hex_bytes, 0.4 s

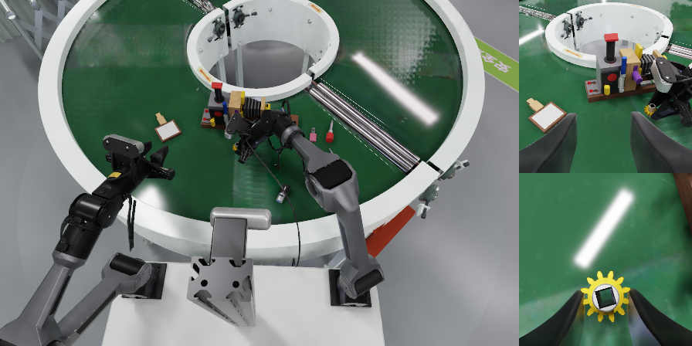R -58 872 562, -47 87 16, 30 -1 95, 33. L -247 639 408, 29 38 88, 95 -1 -31, 40. Camera 921, 1 88 47, 100 -1 0

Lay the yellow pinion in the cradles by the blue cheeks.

7D28337687927476E3FFF80080080080080080095E
